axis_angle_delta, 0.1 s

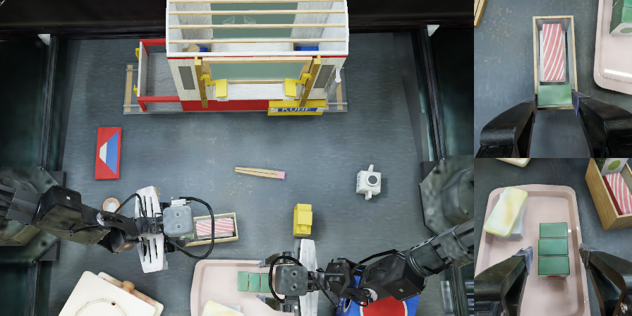R -145 -30 58, 4 81 -59, 100 -6 0, 48. L -42 123 58, 6 -57 -82, -99 -12 0, 37. Camera -147 20 976, 26 -1 -96, -2 -100 0

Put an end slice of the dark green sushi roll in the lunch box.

right position: 0.0 0.0 0.0; gripper: 4.9
left position: -0.1 0.1 -0.1; rotation: -0.48 -0.01 -0.87 0.8; gripper: 0.0
